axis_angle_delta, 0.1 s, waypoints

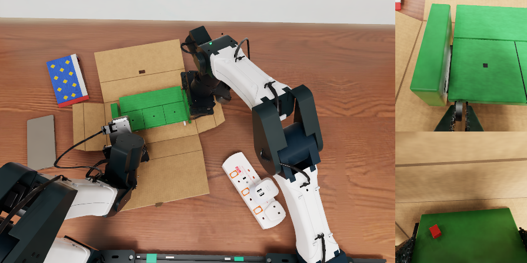R 427 35 46, -6 37 -93, -97 -24 -4, 87. L 323 202 40, 80 17 -57, 23 -97 2, 9. Camera 43 1 750, 39 1 -92, 2 -100 -1

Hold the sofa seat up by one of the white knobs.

right position: -0.2 -0.2 -0.2; rotation: -0.16 0.47 -0.87 2.8; gripper: 4.6
left position: 0.1 -0.1 -0.1; rotation: 0.55 -0.28 -0.78 0.8; gripper: 0.0
